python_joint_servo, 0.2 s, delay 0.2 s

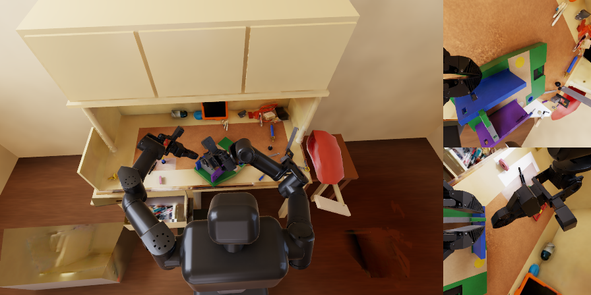R joints 115 -163 -127 -100 -103 66 -53, 496 109 170, 51 50 -70, 70 -71 1, 22. L joints -82 39 -90 -56 58 28 -67, 568 163 70, -3 -77 -64, -88 -29 39, 0. Camera -165 36 1249, 55 -2 -83, -5 -100 -1
right.servo_j([2.007, -2.851, -2.213, -1.740, -1.795, 1.158, -0.918])
right.gripper.move(0.022)
left.servo_j([-1.434, 0.683, -1.579, -0.986, 1.019, 0.497, -1.175])
left.gripper.move(0.000)

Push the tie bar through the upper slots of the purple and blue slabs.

right.servo_j([1.935, -2.791, -2.221, -1.717, -1.785, 1.282, -0.771])
right.gripper.move(0.038)
left.servo_j([-1.447, 0.727, -1.573, -1.043, 1.029, 0.515, -1.157])
left.gripper.move(0.001)
